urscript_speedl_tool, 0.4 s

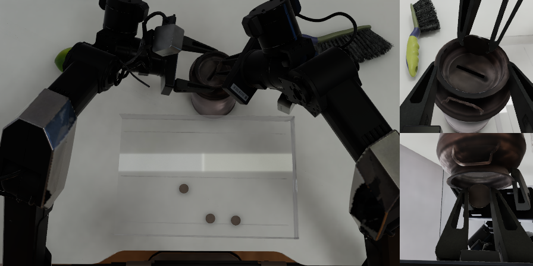R 32 699 295, -54 77 33, -50 2 -87, 23. L 8 724 303, 96 26 -10, -11 0 -99, 67. Camera 876, -1 97 25, 100 1 0

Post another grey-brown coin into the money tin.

speedl(in_tool([0.005, 0.000, 0.026, 0.01, -0.01, 0.03]), a=5) # right
rq_move(222) # right
speedl(in_tool([0.000, 0.000, 0.000, 0.00, 0.00, 0.00]), a=5) # left
rq_move(96) # left
